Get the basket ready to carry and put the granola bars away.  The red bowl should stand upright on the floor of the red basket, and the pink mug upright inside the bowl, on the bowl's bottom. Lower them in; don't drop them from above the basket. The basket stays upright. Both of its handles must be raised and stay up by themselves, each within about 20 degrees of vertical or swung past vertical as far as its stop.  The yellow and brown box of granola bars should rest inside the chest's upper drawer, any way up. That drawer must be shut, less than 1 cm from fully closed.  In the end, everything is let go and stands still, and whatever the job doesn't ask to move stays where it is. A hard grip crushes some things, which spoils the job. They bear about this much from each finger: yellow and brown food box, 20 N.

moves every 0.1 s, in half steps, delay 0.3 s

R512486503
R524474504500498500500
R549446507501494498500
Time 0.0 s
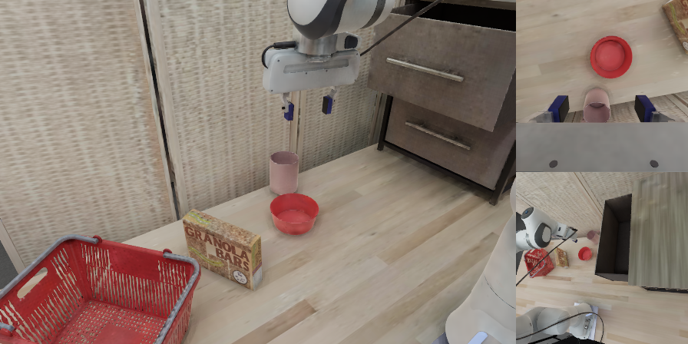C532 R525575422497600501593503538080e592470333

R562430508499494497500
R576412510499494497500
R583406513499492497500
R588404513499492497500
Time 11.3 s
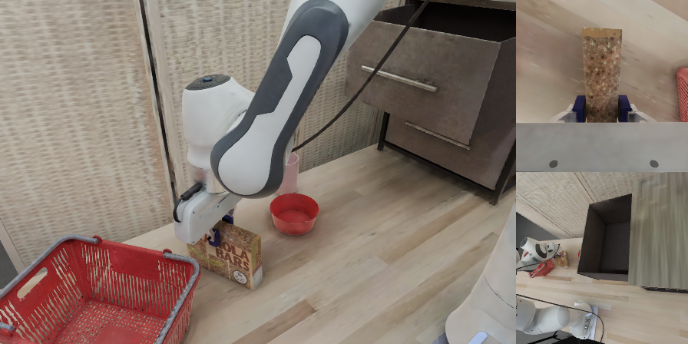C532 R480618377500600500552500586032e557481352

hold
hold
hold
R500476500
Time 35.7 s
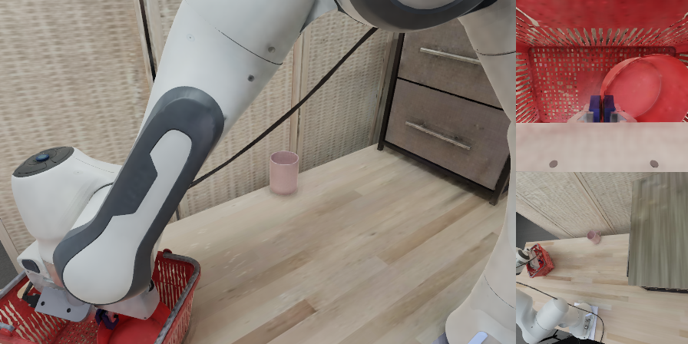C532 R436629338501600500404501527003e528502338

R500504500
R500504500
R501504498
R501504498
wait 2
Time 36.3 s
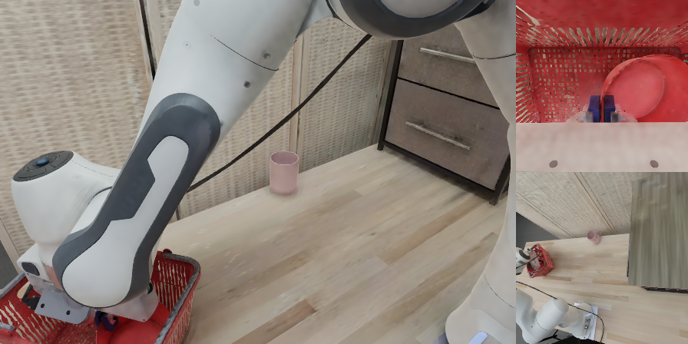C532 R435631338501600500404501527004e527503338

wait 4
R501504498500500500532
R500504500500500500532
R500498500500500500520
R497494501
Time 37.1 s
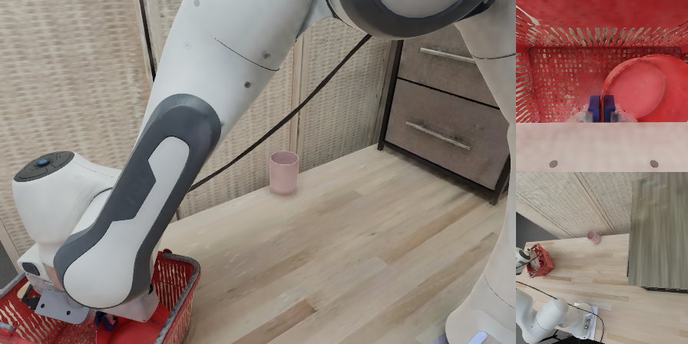C532 R435631338501600500404501527015e527503338

R500494500
R500494500
R500494500
R500476500
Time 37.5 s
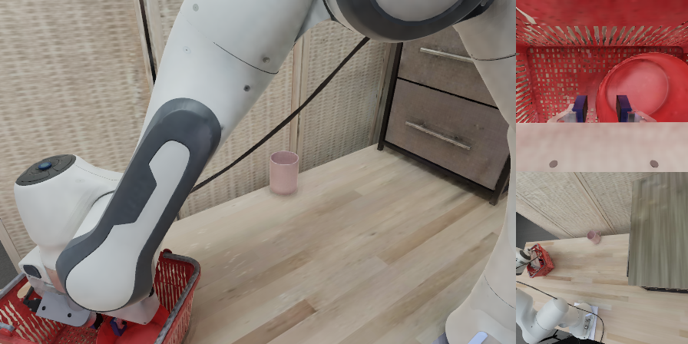C532 R435632338500600500404500527034e527503338

R500456500
R503422499
R504404500
R506386500
R509380499
R518398514
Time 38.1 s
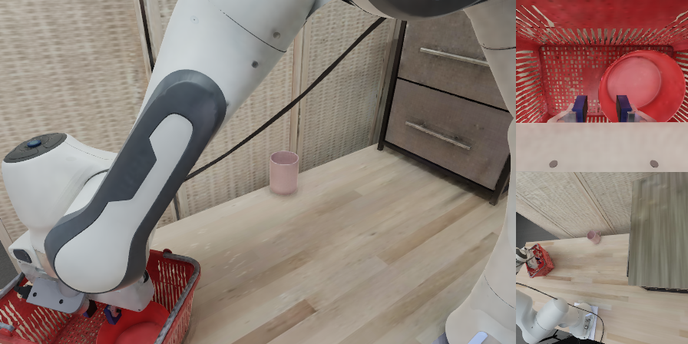C532 R435621338500600501404500527034e531499338

R529420529498496499500
R548462561498480499500
R563484578498466499500
R574500592498464499500
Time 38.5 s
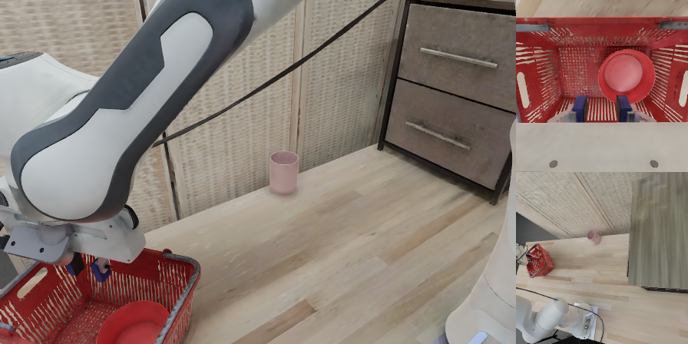C532 R437597341500600501404500527034e543488338

R574500594497466501500
R574500594497466501500
R573500595497466501500
R574502594497466501500
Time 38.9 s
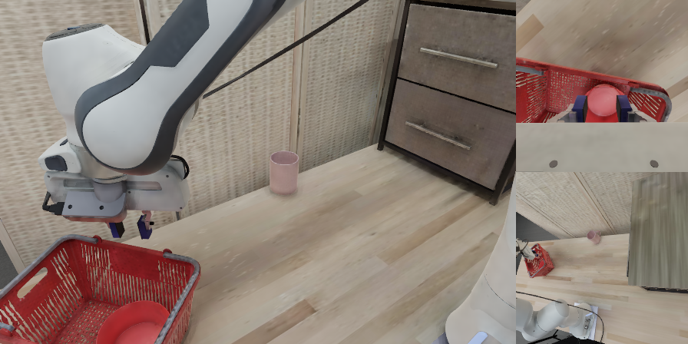C532 R451597360501600501400501501034e552482342

R574502594497466501500
R571500595500466500500
R571500595500466500500
R571502595500466500500
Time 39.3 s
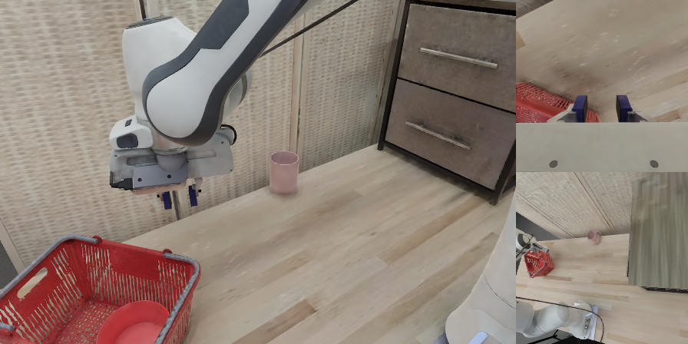C532 R465598379501600500402501479034e559479346

R573502595497466501500
R571500595497466501500
R568500591497468501500
R557500576499474502500
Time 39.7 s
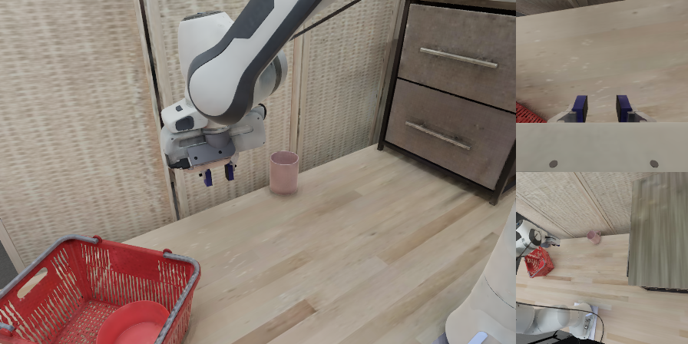C532 R480599400501600501411501454034e564478350

R546502562499478502500
R526500537500484500500
R514498523498492499500
R508496512498494499500
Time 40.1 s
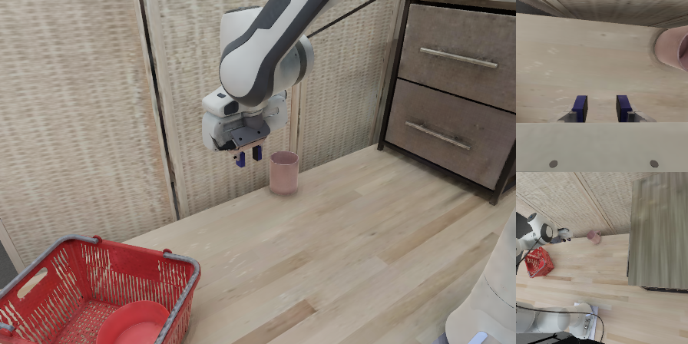C532 R495600420500600501424500435034e567478355

R508498512
R506498507
hold
hold
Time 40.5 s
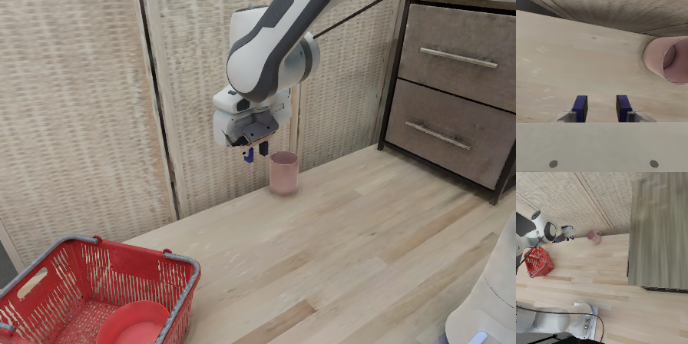C532 R497600423500600500427501431034e568478356

hold
hold
hold
hold
hold
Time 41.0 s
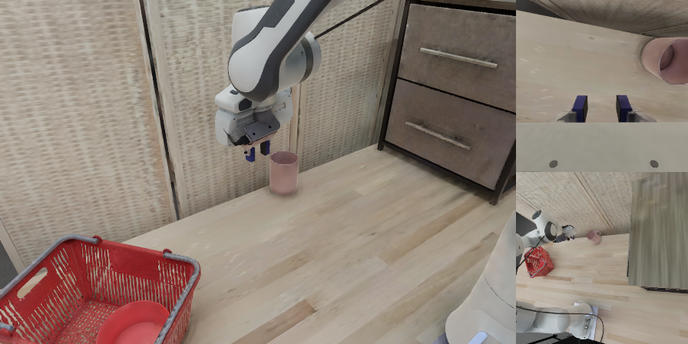C532 R498600424501600500427500431034e568478356

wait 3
R508506516500498500508
R517510533500498500508
R528520562
R534526575
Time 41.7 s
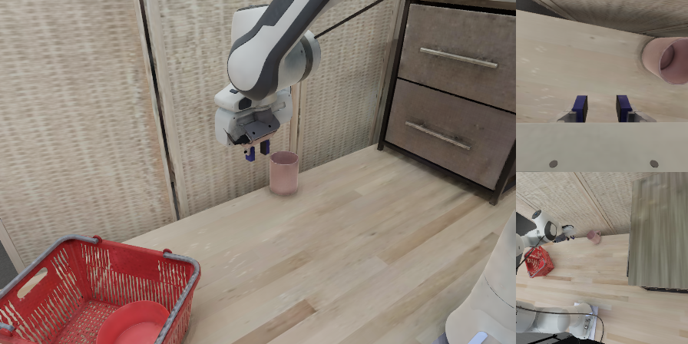C532 R498600424501600500428500431036e568479357

R535532577
R534532575
R520542552
R512552533
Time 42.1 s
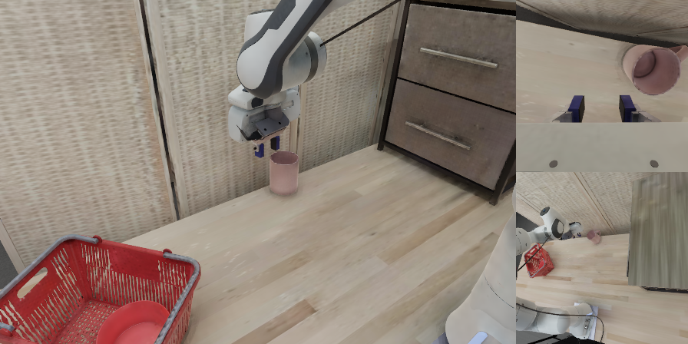C532 R506604438501600500428500431042e567482363

R502560512
R499560508
R500548506
R500536506
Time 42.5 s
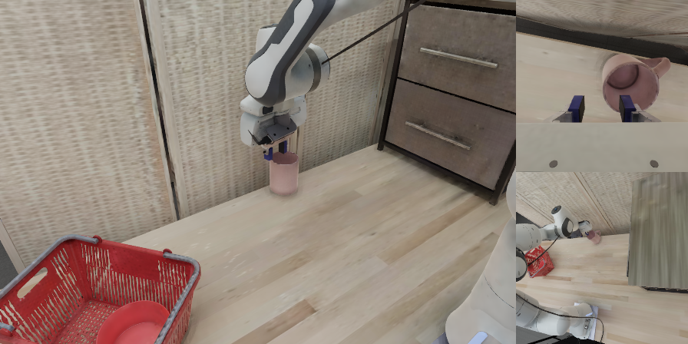C532 R509613445501600499428500431042e564486370

R500516504
R498504504
R499500502
hold
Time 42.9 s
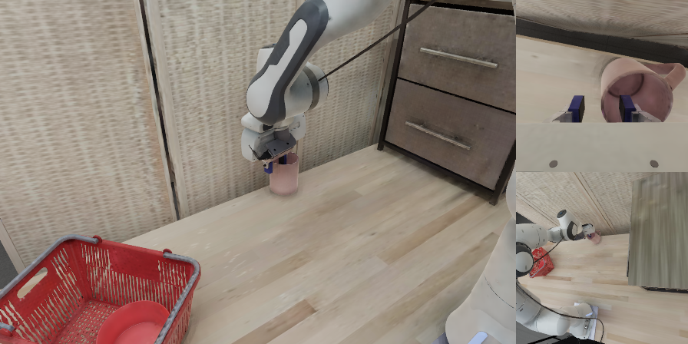C532 R509622445500600499428500431042e562490375

hold
hold
R501502503502500501460
R499502502502500501460
R500502500500500500474
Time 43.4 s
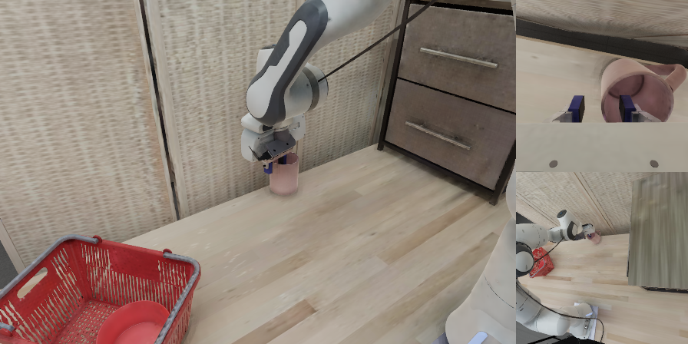C532 R509622445500600499428500430042e561491375

R500502500500500500494
hold
hold
hold
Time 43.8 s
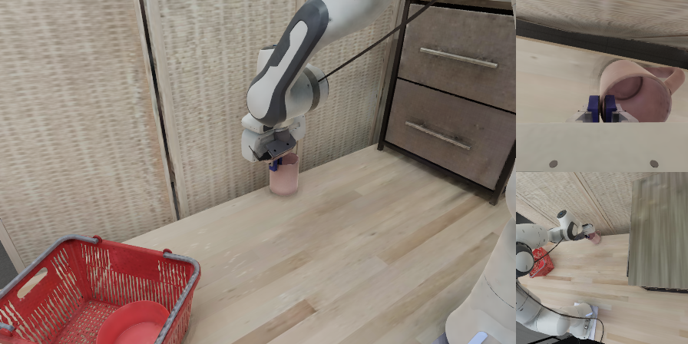C532 R509622446500600500428500430005e562490375

R500478500
R498454499
R494414489
R490396478498502499496
R476396458498510499496
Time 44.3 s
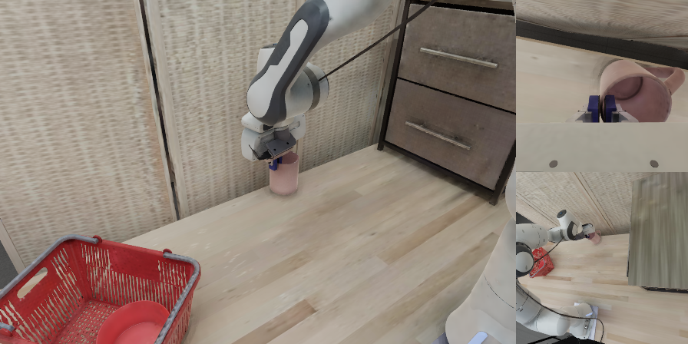C532 R509620446500600500428500430005e563489373

R466406442498518499496
R451422421500522500496
R449430414500524500496
R446442410500522500496
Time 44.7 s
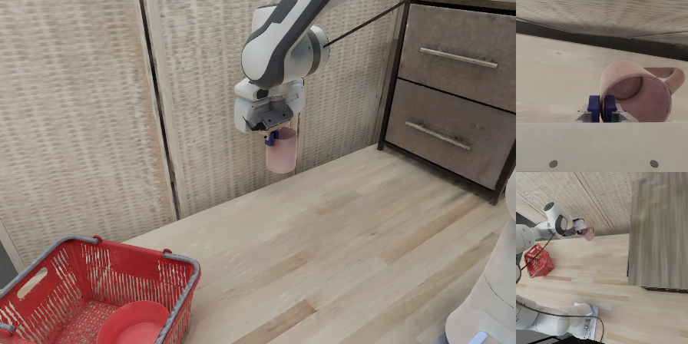C532 R505599440500600500425500434005e568481363

R444446410498522499496
R440456406498522499496
R440462404500520500496
R446474412500522500496
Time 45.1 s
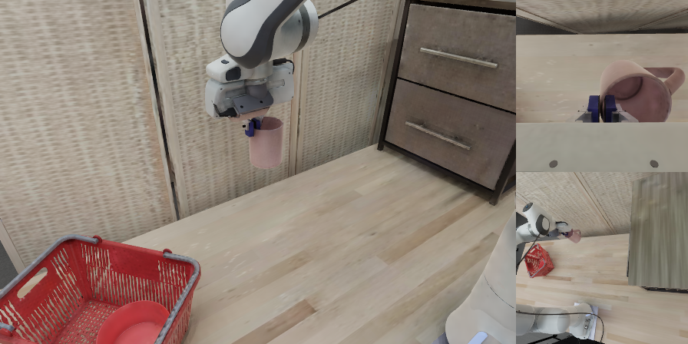C532 R494585422500600500415500448005e572476351

R451482419500526500496
R467490445500520500496
R477492462500512500496
R492496488499506497496
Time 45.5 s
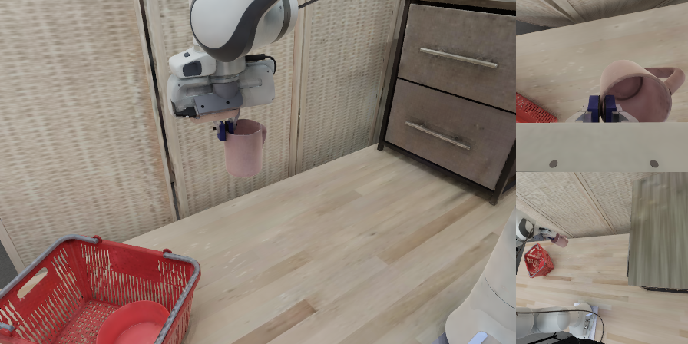C532 R481578403500600500407500463005e573474345

R497496497
hold
hold
hold
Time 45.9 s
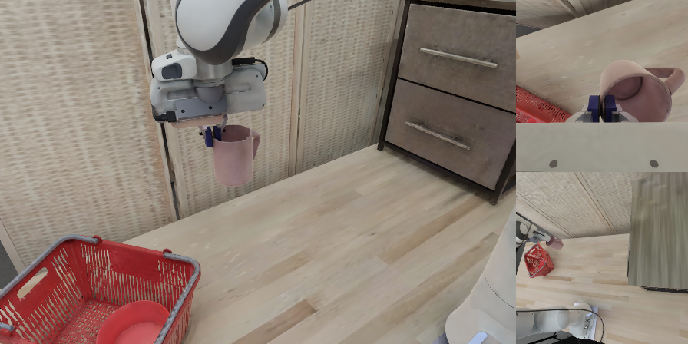C532 R477577396500600500404500471005e572474343

hold
R490500487500504500496
R481500473500508500496
R464500446500512500496
R455498431500518500496
R444500412500524500496
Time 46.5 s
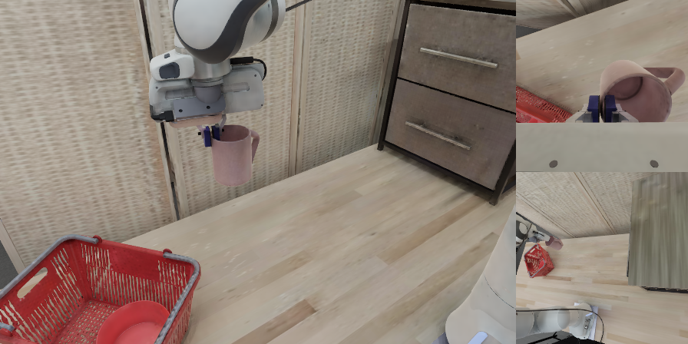C532 R475577394501600500404500474005e571474343

R437500402500526500496
R431500395502528501496
R429498399500528500496
R431500400500528500496
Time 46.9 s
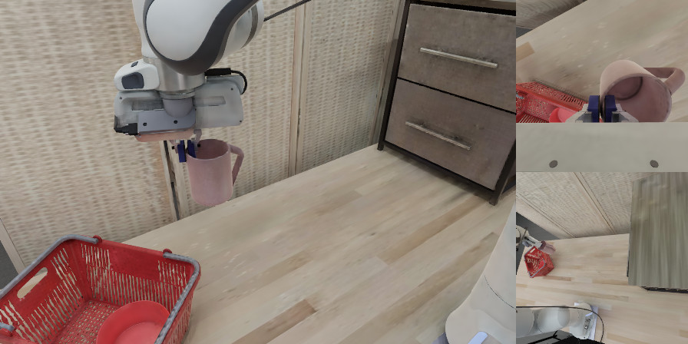C532 R466577379500600500401500488005e569475342

R431500400501528498496
R433500401501528498496
R435500401500528500496
R449522429500520500496
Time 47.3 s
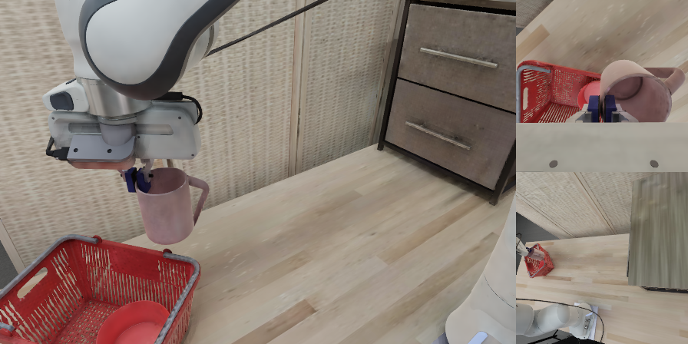C532 R449577354500600500401500512005e560478340

R465546449501512498496
R482576480500506500496
R490590494
R499598502
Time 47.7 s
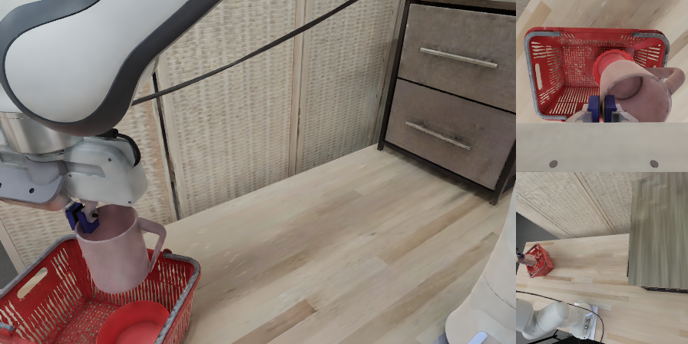C532 R439582337501600500404501527005e550483340

R498598499
R496580498
R498564499
R500542500
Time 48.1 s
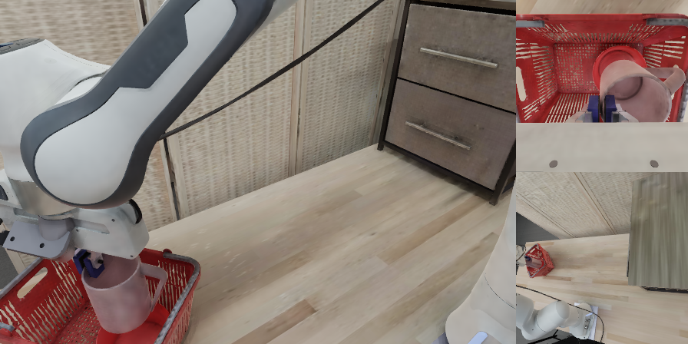C532 R438602336501600500404501528005e542489343

R500534500
R498530499
R498532499
R498532499
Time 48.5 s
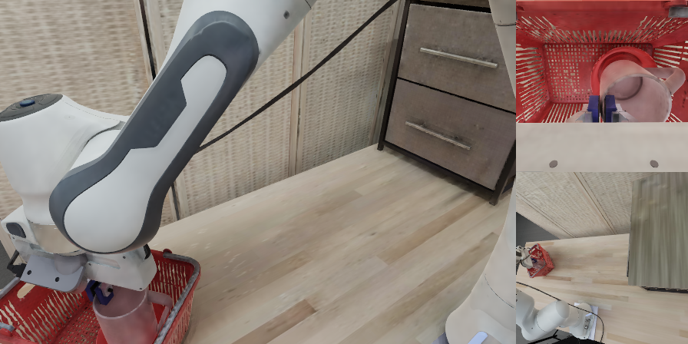C532 R438612336500600500404501528005e537493344

R498528499
R498514499
R498504499
hold
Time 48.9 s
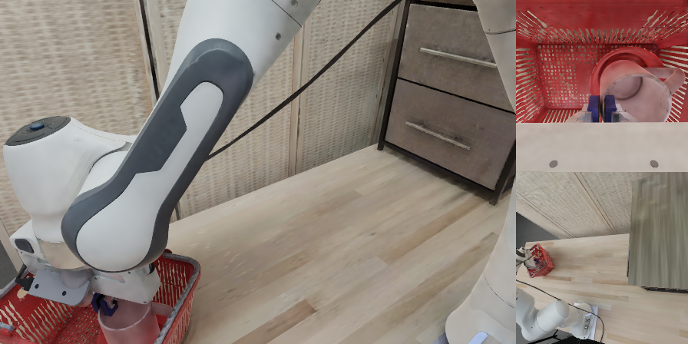C532 R438619337500600500404500528005e535496345

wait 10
R498502499500500500528
R498502499500500500528
R500500500500500500519
R500496500
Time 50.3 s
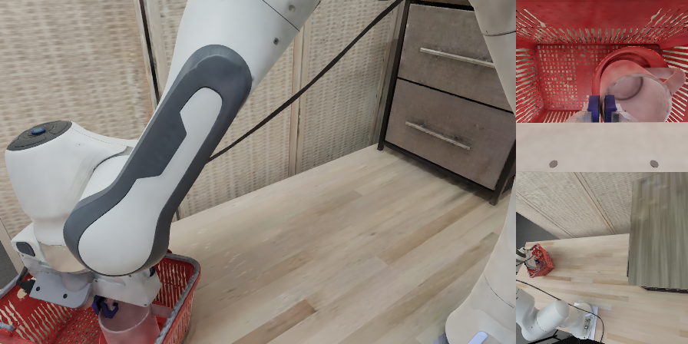C532 R438620336500600500404500528013e534497345

R500494500
R500494500
R500494500
R502472501
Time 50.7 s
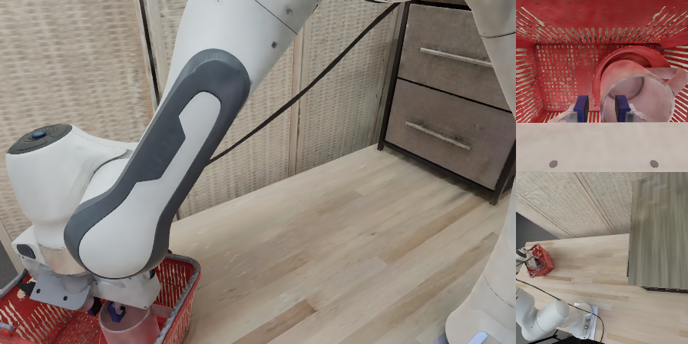C532 R438621336500600500404500528032e534497345

R502450501
R510414498
R518396494
R549406486
R578430478
R609468472
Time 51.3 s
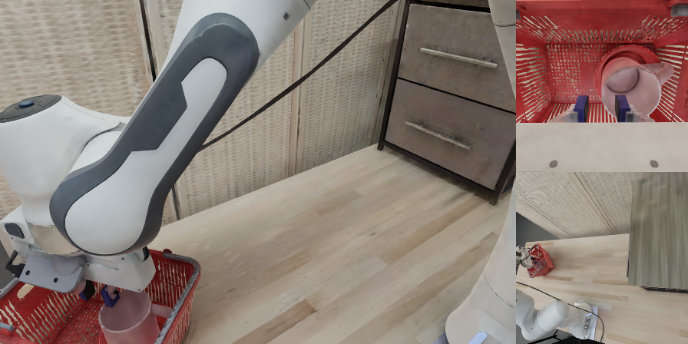C532 R438606336500600501404499528032e541490343

R618482471
R601502475
R576512480
R540532488
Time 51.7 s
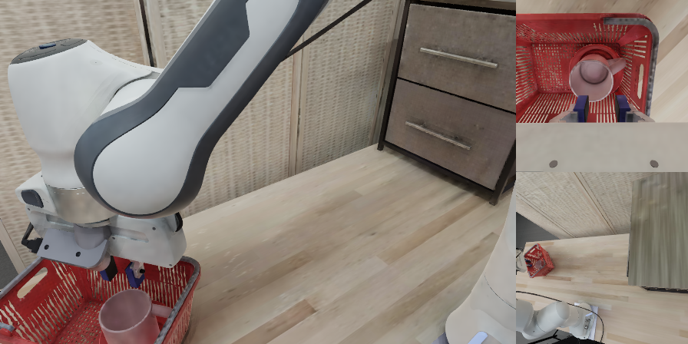C532 R454596332501600500404501528032e554480338

R521546496
R506548500
R501544503
R499520502
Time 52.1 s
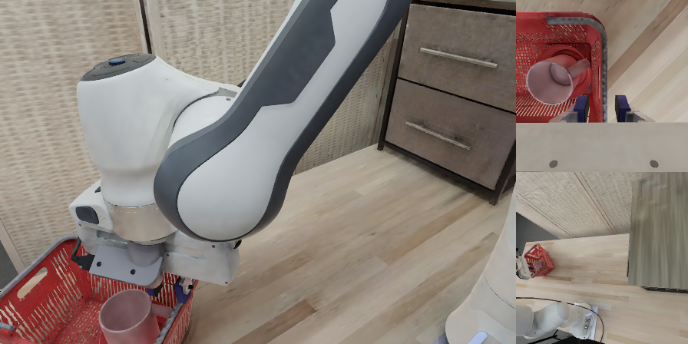C532 R468602328500600500404500528032e562476335

hold
R501494498
R502496501
hold
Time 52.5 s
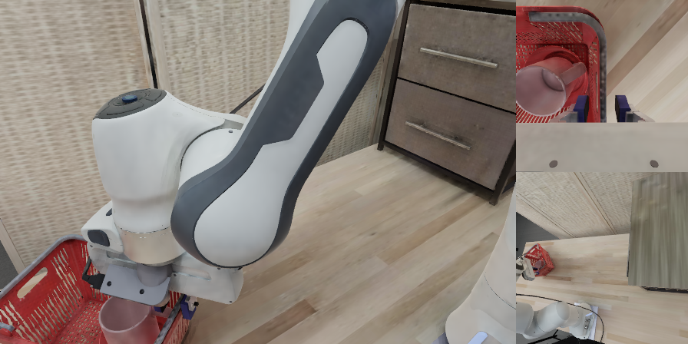C532 R468608328500600500404500528032e558478337

hold
hold
R502500501500500500469
R502500501500500500469
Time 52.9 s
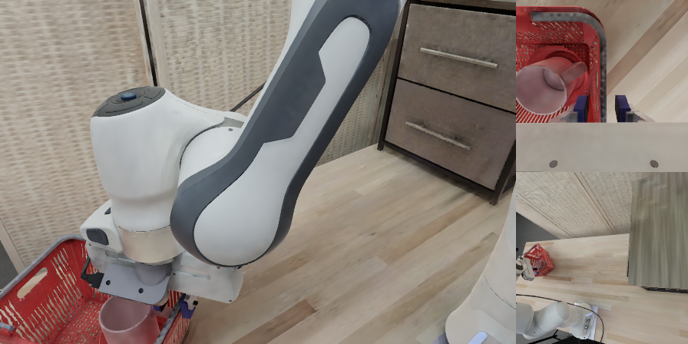C532 R468607328500600500404500528032e559478337

R500500500500500500484
R500500500500500500494
R500500500500500500494
R500500500500500500494
